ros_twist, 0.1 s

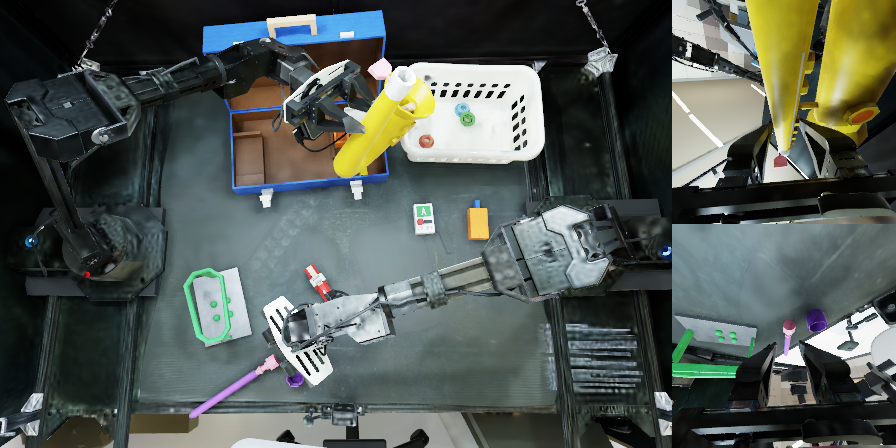R -202 118 71, -25 38 -89, -82 -57 -1, 32. L 150 -45 292, -64 -76 14, 69 -65 -32, 39. Camera -136 -5 860, 22 2 -98, -1 -100 -2

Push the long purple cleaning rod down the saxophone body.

right_twist: {linear: {x: -0.011, y: -0.002, z: -0.036}, angular: {x: -0.05, y: 0.01, z: -0.04}}
right_gripper: {position: 0.033}
left_twist: {linear: {x: 0.000, y: 0.000, z: 0.000}, angular: {x: 0.00, y: 0.00, z: 0.00}}
left_gripper: {position: 0.028}
